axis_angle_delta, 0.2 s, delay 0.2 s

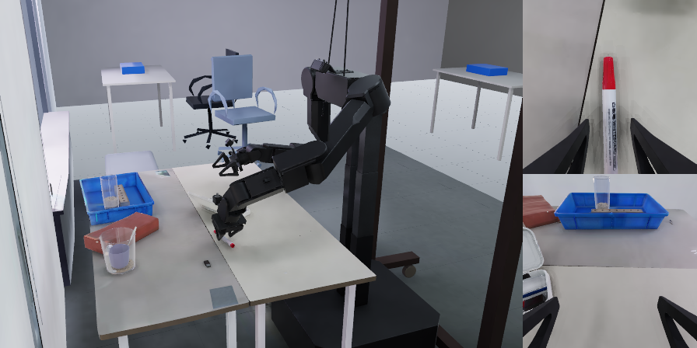R 444 -227 96, 93 1 -36, 2 -100 2, 99. L 546 225 21, 9 -43 -90, -98 -22 0, 41. Camera 936 1691 797, -32 -88 -34, -94 34 0

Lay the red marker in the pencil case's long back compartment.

right position: 0.0 0.0 0.0; rotation: -0.20 0.02 0.98 0.1
left position: -0.1 0.1 -0.5; rotation: 0.83 0.43 0.35 0.6; gripper: 4.2
